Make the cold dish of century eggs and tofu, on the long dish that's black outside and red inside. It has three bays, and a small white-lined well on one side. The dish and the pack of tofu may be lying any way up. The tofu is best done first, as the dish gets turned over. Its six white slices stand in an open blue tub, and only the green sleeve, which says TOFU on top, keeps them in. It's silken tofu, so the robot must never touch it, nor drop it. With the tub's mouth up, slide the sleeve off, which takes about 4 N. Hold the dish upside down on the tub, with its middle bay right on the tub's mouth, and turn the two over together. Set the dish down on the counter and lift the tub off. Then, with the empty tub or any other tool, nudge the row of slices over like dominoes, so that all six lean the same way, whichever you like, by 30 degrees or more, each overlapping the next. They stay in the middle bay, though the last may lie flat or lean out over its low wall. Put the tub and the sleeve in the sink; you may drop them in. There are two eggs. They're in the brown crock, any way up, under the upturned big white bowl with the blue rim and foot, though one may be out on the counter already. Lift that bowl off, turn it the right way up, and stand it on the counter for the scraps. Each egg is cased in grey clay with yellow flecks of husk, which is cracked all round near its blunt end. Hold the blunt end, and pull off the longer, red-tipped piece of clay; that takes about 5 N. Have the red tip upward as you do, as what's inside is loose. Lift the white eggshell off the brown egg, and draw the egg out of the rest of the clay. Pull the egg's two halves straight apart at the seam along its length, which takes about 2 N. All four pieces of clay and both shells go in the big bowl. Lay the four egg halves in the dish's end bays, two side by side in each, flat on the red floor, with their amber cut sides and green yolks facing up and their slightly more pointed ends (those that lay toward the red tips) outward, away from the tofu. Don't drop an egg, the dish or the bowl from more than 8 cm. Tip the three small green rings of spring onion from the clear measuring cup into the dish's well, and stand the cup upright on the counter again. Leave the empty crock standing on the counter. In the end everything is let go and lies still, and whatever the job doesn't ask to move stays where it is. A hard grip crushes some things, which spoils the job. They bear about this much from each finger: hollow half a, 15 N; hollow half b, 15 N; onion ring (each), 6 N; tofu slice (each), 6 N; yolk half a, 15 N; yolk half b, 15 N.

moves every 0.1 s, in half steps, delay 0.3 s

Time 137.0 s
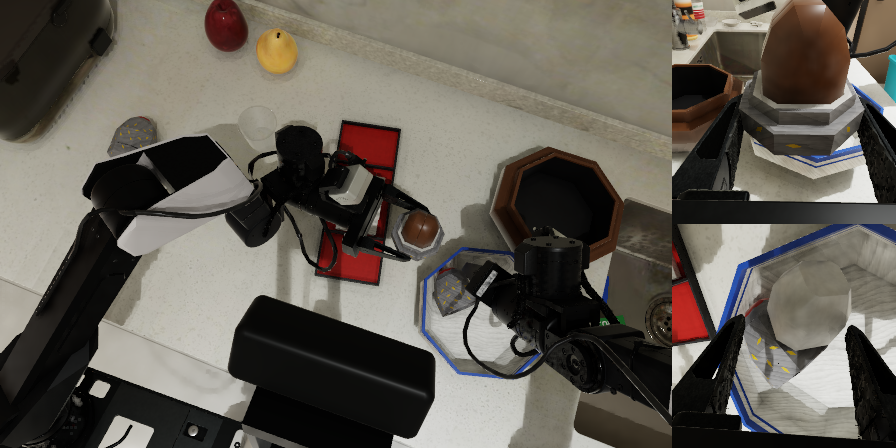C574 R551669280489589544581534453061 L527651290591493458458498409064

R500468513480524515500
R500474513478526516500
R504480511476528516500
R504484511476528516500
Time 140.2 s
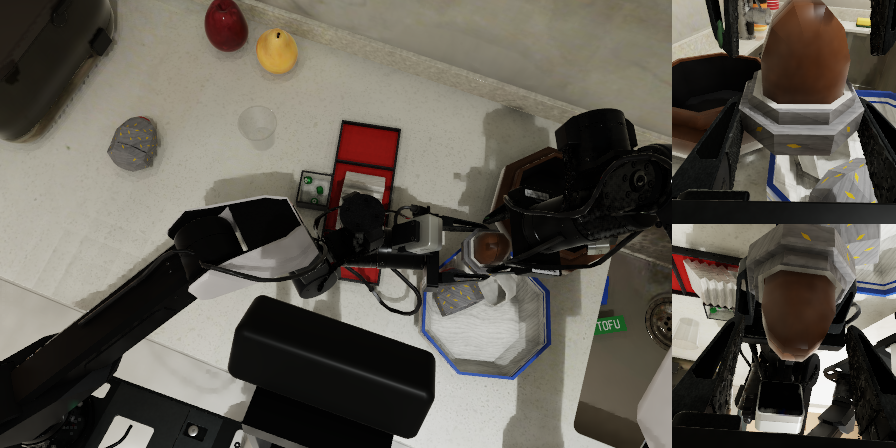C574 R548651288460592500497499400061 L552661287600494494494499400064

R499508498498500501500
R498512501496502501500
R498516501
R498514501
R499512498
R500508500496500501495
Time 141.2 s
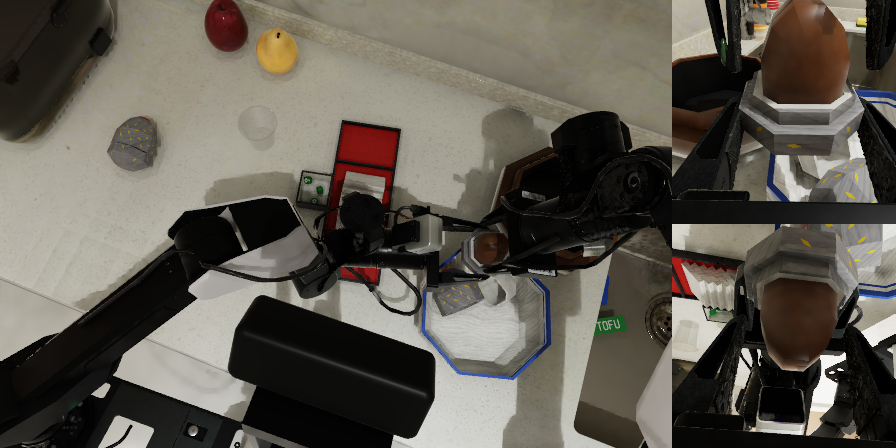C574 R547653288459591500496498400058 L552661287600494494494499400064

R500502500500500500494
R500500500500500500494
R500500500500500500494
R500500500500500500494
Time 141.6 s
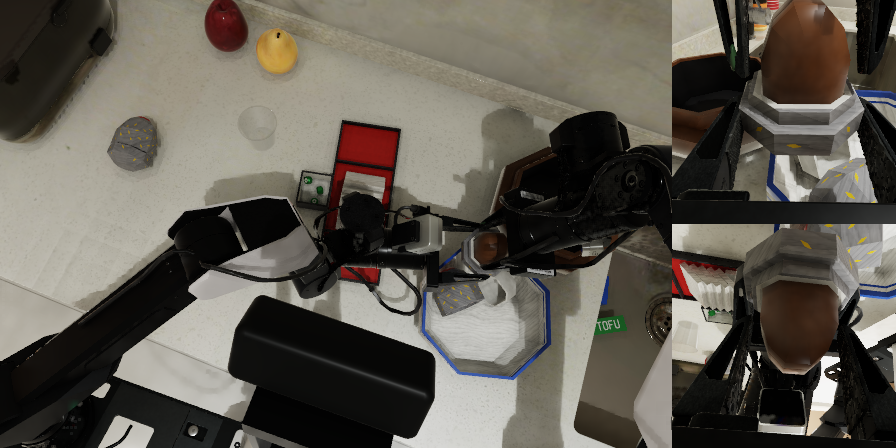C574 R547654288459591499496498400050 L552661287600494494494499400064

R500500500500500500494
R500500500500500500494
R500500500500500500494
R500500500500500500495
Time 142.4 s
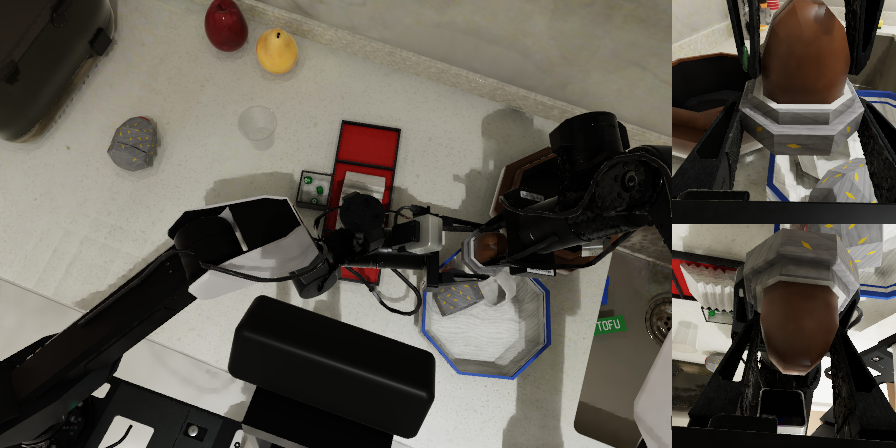C574 R547654288459591499496498400040 L552661287600494494494499400064

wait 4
R500498500
R500492500
R500486500
R500476500
R500470500
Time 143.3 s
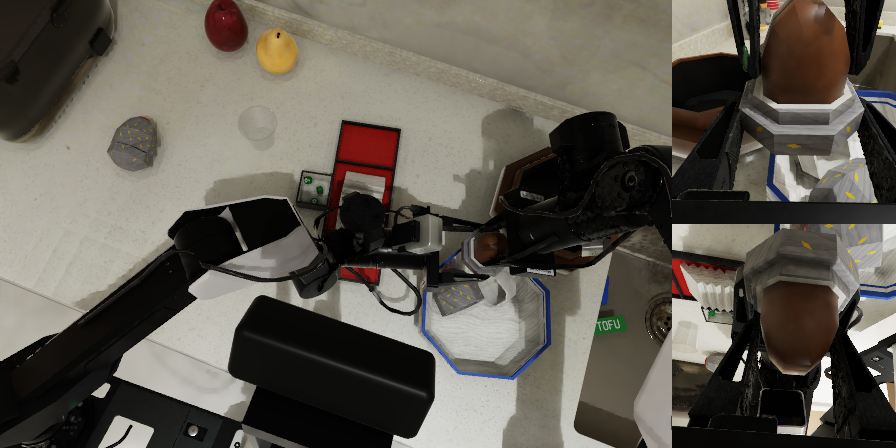C574 R547654288459591499496498400040 L552661287600494494494499400064

R501468502
R499470503
R497478503
R497486503
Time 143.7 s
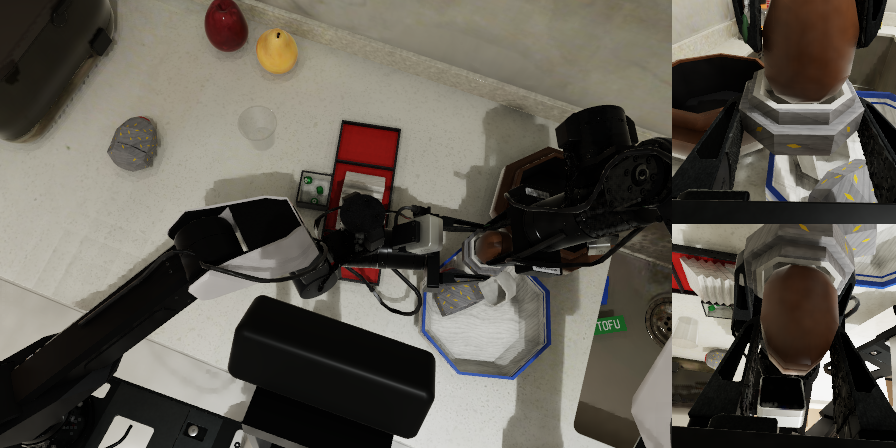C574 R547650288459591499496497400040 L552661287600494494493499400064

R498492501
hold
hold
hold
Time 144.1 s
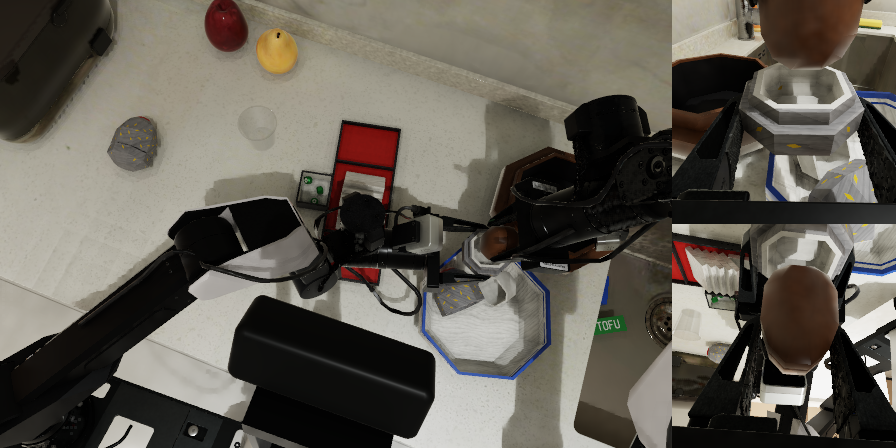C574 R547646288459591499496497400040 L552661287600494494493499400064

R508492499504498505500 L503496495500498506490
R519486500508496510500 L506492492500498513490
R540478499514496516500 L513480483499498522490
R556468498520496523500 L519478475499496530490
R559466501523496526500 L521476468499496536490
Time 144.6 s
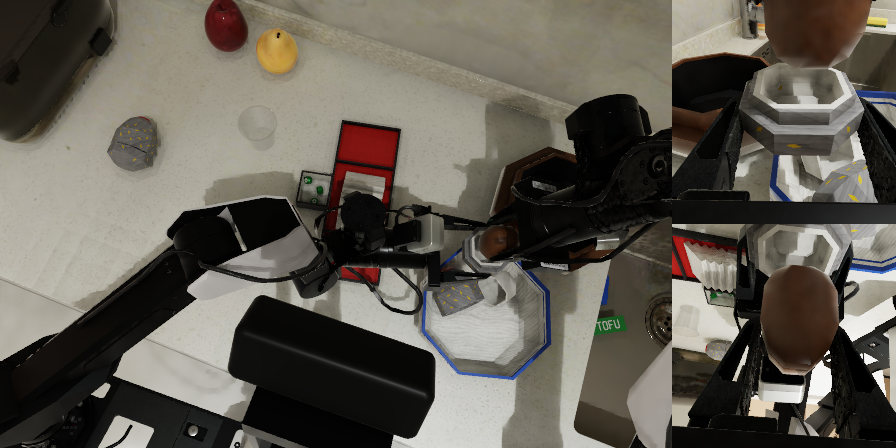C574 R547645288456590499498498400040 L552661288600496495495500400064

R554470505524496528500 L522478465500498538490
R542480507522496528500 L525480468499498536490
R533488510520496529500 L526484470499496536490
R520498516520494529500 L525496468500496538490
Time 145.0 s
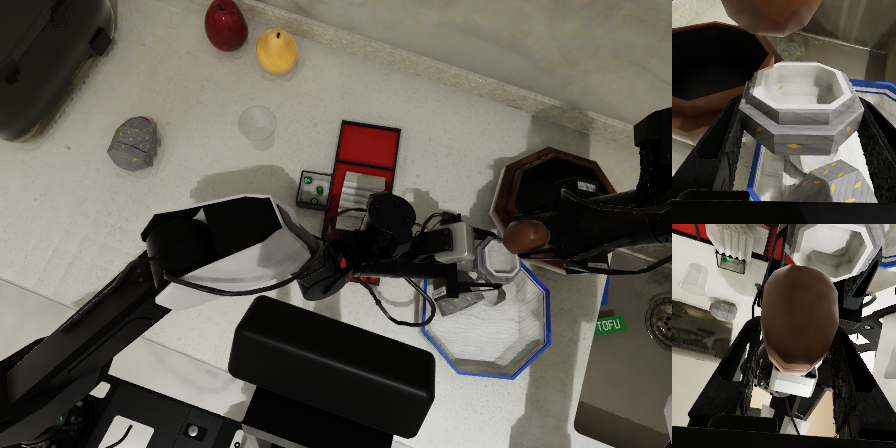C574 R555640289441580508504513401040 L555660284598521499499498400064

R513508521520494529500 L525500466500498538490
R502516525520494529500 L525506468499498536490
R492520526518494530500 L525516468499496536490
R479526530521492531500 L523532469499496534490
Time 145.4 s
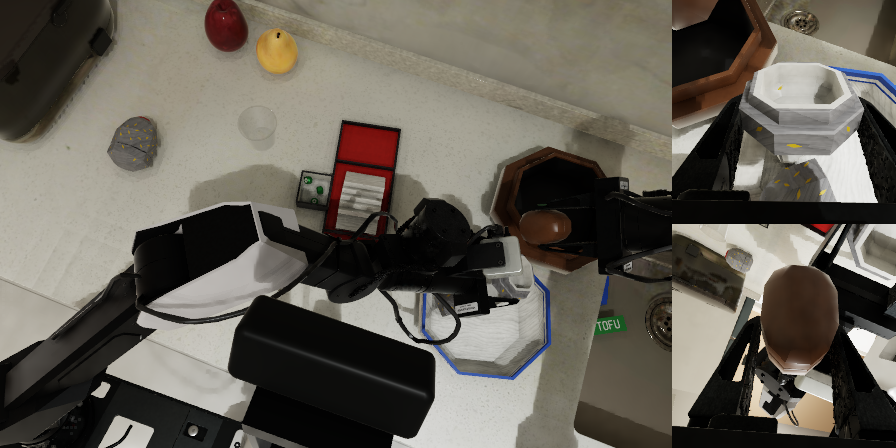C574 R559636291424563516505531405040 L559660279588547503504499400064

R469534534521490531500 L521542470499498528490
R457542535518490530500 L515554480497500518490
R446546539516490530500 L507564489499500509490
R460534524511492520500 L501548496
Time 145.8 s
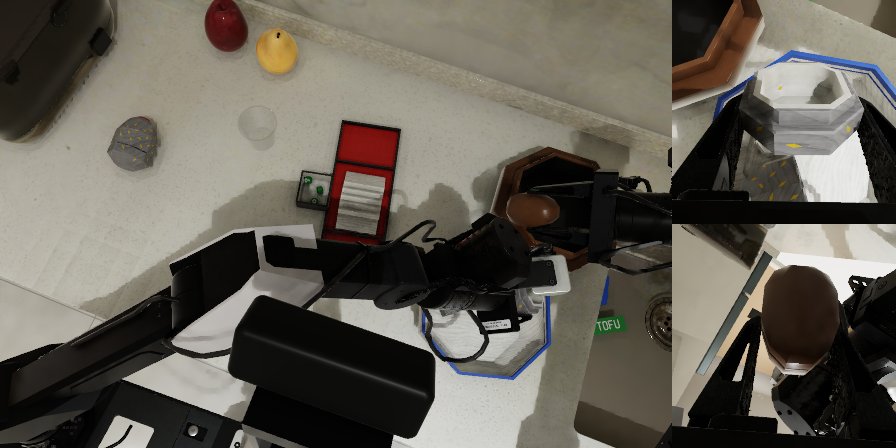C574 R556638296412542521502548412040 L563663274574567505507501400064

R461536522509492516500 L499544498
R453534528515494518500 L500546500
R459528522511494515500 L498542501
R470520506505494509500 L496538499
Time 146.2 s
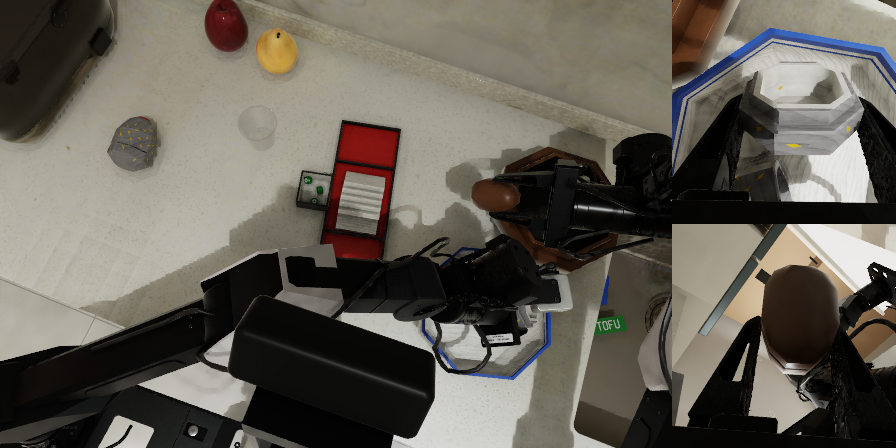C574 R548644303405524520498557418040 L565673271570571504506500400064

R489510504 L497518499499500503515
R497502503 L499504498498500501515
L497480499498500501511
L497460499
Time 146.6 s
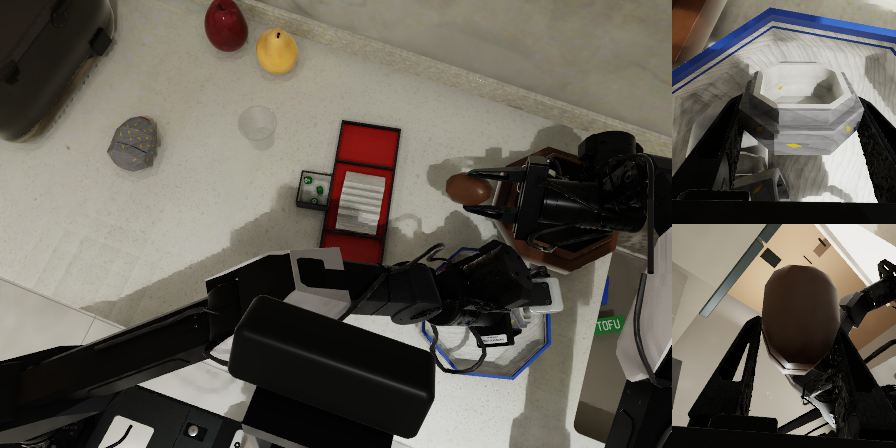C574 R542649306403515518496562421040 L565679271570571505507501400065

L495436497501502497500
L492420496504502492500
L489432491503502495500
L473444484507506489500
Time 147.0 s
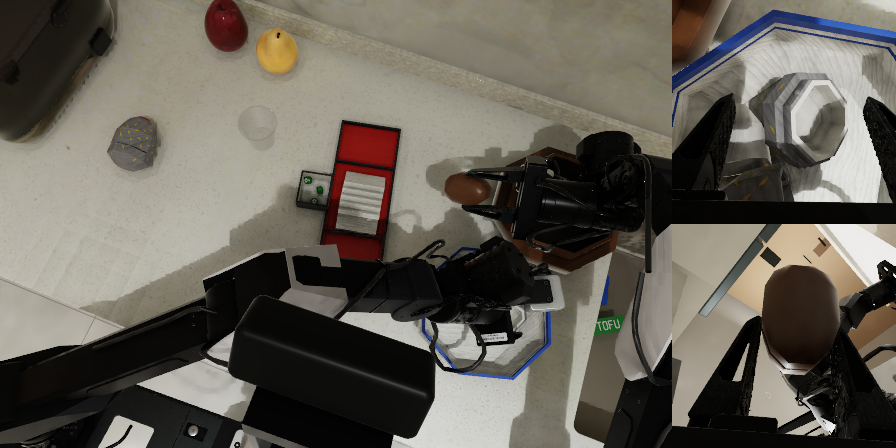C574 R542649307403515518495562422040 L564675272569572505507500400077

L460450482513510483500
L458464480511508488500
L453462486511510482500
L446460491517514475500
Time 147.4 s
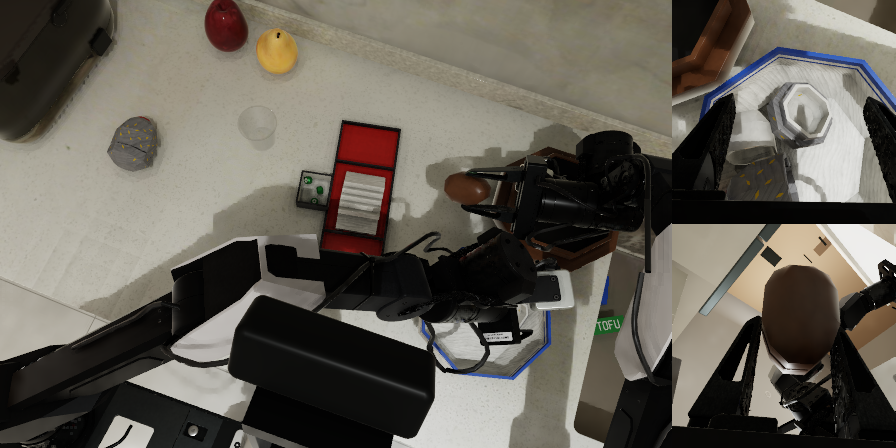C574 R541649307403515518495562422040 L561662271575566506504505400077

L437466500518516473487
L440468510520514470487
L442480528520512472492
L446490535518514473500
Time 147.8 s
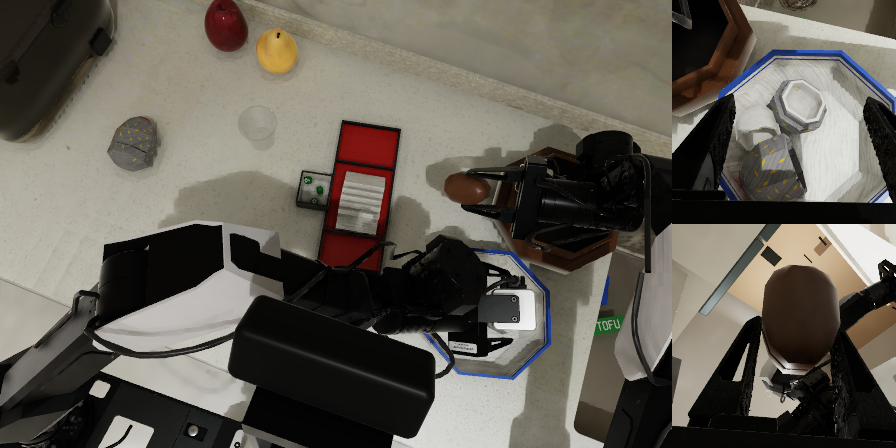C574 R541649307403515518495562422040 L553653268585552506497516401075

L453496549518512473500
L456502559520512472500
L461510568518512473500
L468518574517510475500
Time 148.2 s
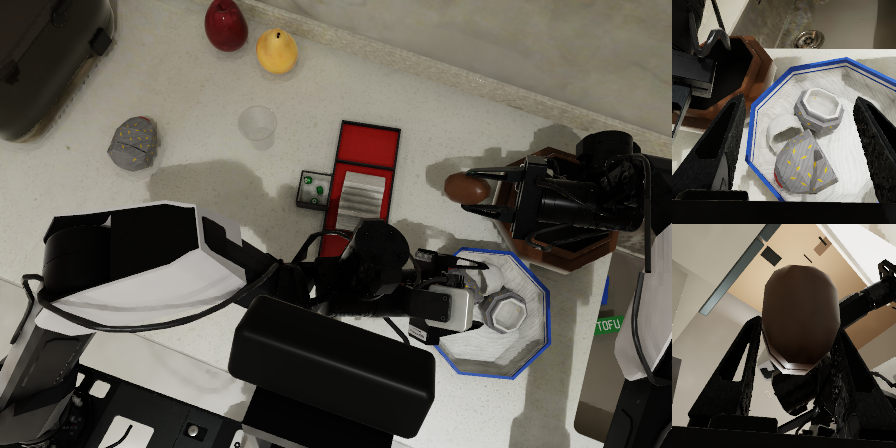C574 R541649307403515518495562422040 L543647272595531501491531405065

L478524554512506485500
L482526554511504488500
L485522562513508483500
L485526564511508484500
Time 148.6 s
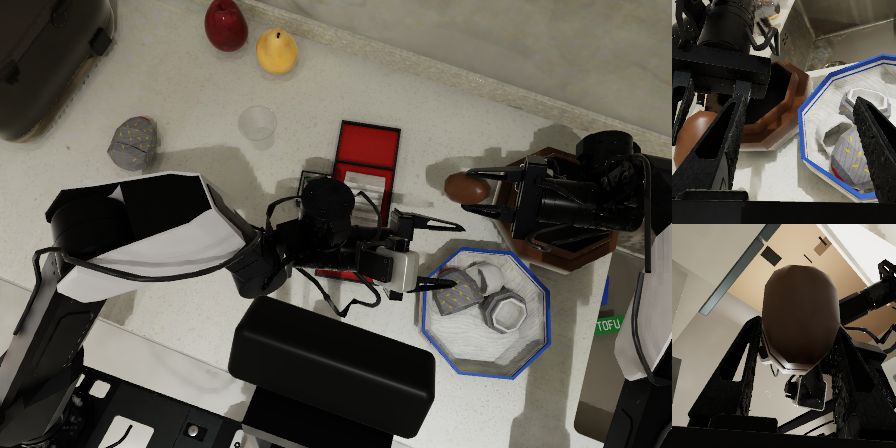C574 R541649307403515518495562422040 L537646285599511496491545411065

L489532573511506484500
L493528574511508484500
L494532576511506484500
L496522550506502492500
